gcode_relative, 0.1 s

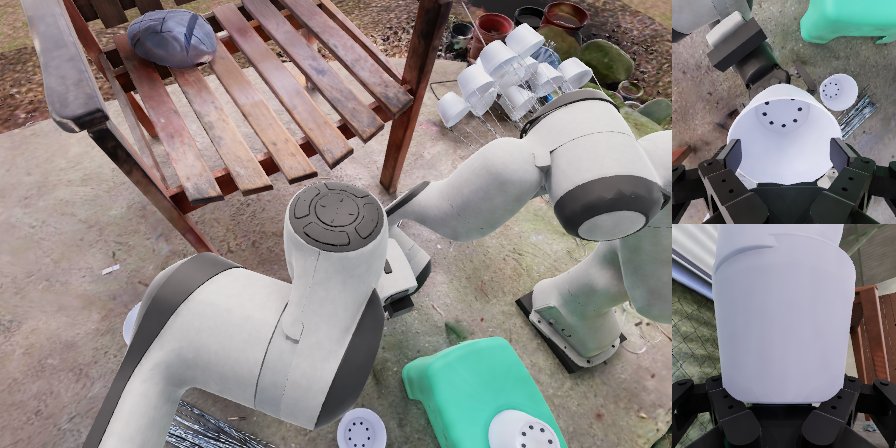R 118 129 278, -40 77 49, 88 47 -2, 64. L 134 100 409, -1 2 -100, -99 11 2, 79. Camera 18 156 969, 42 -22 -88, -45 -89 0

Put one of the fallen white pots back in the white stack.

T2 G91 G1 X0.0 Y-0.3 Z-6.0 A0.0 B0.0 C0.0 S79.2
